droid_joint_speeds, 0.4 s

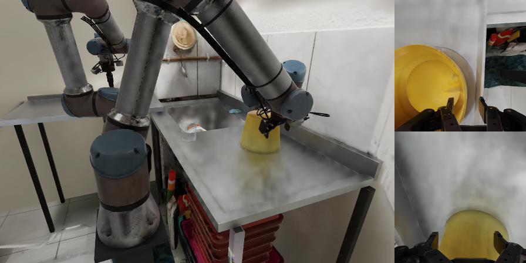R joints 85 -71 116 -151 -64 -87, 597 -93 96, 28 43 -86, -96 13 -25, 88. L joints 162 -103 129 -124 -90 -107, -3 705 165, 4 13 -99, 0 -99 -13, 44. Camera 8 -755 442, 33 87 -38, 94 -35 0

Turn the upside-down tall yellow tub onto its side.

[0.00, 0.00, 0.00, 0.00, 0.00, 0.00, 0.00, 0.00, 0.00, 0.00, 0.00, 0.00, 0.00, 0.50]
